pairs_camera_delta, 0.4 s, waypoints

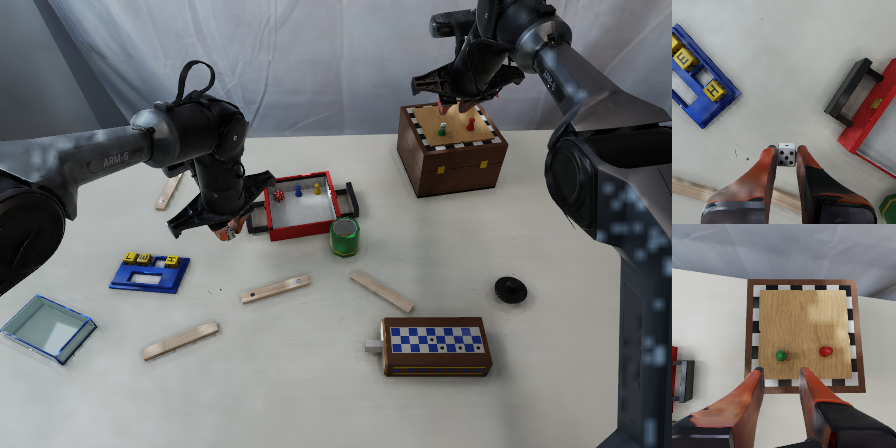R 193 -196 728, -4 24 97, 99 -12 7, 25. L -169 6 695, -13 55 83, 77 -48 43, 15. Camera 592, -3 -68 -73

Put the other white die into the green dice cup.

R: position x=-2 y=-2 z=+6 rotation rx=+0.6 ry=+0.0 rz=-0.4 grip=+1 | L: position x=+66 y=-13 z=-4 rotation rx=+2.1 ry=+14.4 rz=+15.5 grip=-15
